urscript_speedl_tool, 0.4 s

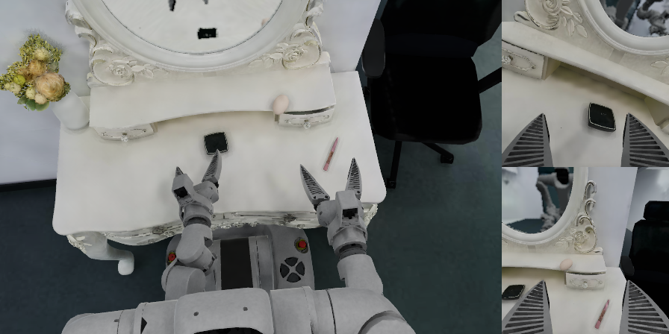R 178 1006 397, -10 34 94, 99 -3 11, 119. L -165 1158 471, -8 47 88, 90 -34 26, 119. Camera 1237, -1 93 37, 100 1 0

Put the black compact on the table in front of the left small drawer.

speedl(in_tool([0.000, 0.000, 0.000, 0.00, 0.00, 0.00]), a=5) # right
rq_move(2) # right
speedl(in_tool([-0.081, 0.099, 0.077, 0.17, 0.04, 0.56]), a=5) # left
rq_move(1) # left
